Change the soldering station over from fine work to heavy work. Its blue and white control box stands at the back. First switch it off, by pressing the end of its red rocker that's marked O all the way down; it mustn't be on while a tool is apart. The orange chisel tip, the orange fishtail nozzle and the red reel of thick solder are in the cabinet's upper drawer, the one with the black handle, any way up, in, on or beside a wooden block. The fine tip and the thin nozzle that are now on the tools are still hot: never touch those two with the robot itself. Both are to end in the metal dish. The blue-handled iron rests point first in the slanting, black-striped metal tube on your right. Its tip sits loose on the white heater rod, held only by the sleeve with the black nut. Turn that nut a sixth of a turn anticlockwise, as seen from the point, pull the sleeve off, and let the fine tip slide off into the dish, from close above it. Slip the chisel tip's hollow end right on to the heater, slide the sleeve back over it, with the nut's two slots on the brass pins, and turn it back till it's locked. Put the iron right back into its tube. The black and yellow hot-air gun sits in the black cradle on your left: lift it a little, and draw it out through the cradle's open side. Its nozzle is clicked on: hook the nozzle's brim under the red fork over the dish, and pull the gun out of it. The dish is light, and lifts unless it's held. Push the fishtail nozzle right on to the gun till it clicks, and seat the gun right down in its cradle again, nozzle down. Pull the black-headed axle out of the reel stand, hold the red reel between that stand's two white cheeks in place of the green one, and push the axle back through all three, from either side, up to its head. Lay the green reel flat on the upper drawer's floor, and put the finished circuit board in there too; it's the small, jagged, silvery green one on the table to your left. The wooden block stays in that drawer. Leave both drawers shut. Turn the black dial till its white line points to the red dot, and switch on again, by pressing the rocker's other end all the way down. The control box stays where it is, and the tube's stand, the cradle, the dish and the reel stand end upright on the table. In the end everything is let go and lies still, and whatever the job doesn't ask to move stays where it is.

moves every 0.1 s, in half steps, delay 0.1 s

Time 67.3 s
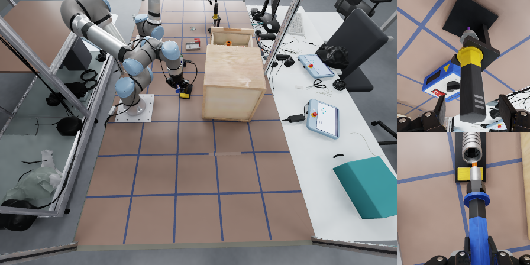C561 R474704437503599514599499485022 L538694684541582459570500571065

R498512508
R498506504
R498504502
hold
hold
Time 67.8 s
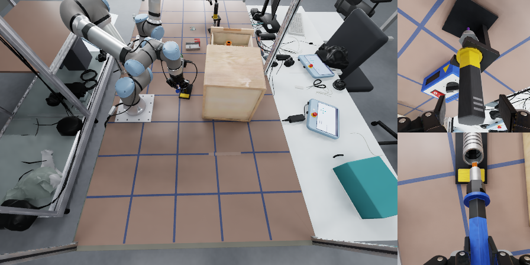C561 R474706439503599514599499485022 L539695684540582459570501571065

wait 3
R500504508
R502506516504498500490
R504514528
R506520536
R508526542
R508528544
R508530546
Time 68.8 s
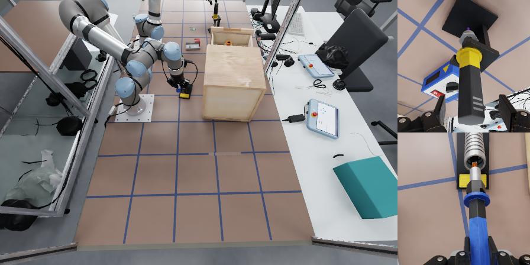C561 R474708443502599515599500486022 L539694684540582459570501571065

R508532546
R508530542
R508526538
R506518528
R504512520
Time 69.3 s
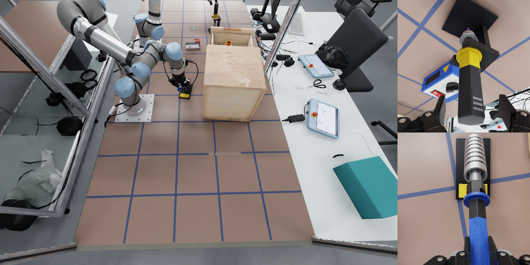C561 R475713449502599515599500486022 L539695684540582459570501571065

R502506512
R502504506
hold
hold
hold
